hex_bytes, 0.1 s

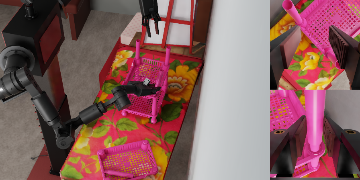R 117 1649 1531, 56 58 59, 73 -1 -68, 23. L 104 1487 1798, 17 94 -30, -87 0 -49, 43. Camera 1961, 0 74 68, 100 0 0

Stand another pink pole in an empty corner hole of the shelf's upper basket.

7FD80480D800800800FFF80080080080080080081A
